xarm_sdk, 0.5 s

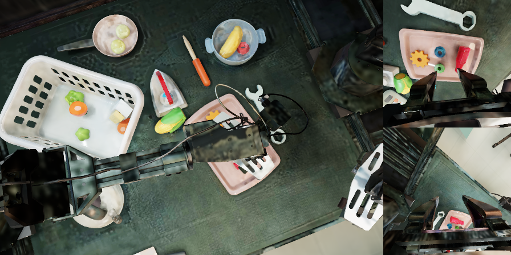R -229 -290 116, -12 -13 -98, -62 79 -3, 62. L -73 -106 51, 4 -6 -100, -93 -38 -1, 51. Camera -107 6 701, 17 -6 -98, -35 -94 0
right.set_servo_cartesian([-229.1, -290.5, 115.6, -178.5, -10.0, -142.2])
right.set_gripper_position(836)
left.set_servo_cartesian([-73.1, -105.9, 51.0, -179.4, -4.1, -67.9])
left.set_gripper_position(687)

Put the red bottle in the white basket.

right.set_servo_cartesian([-229.0, -290.4, 115.5, -178.5, -9.9, -142.2])
right.set_gripper_position(850)
left.set_servo_cartesian([-95.2, -123.3, 76.1, -180.3, -15.2, -75.2])
left.set_gripper_position(692)
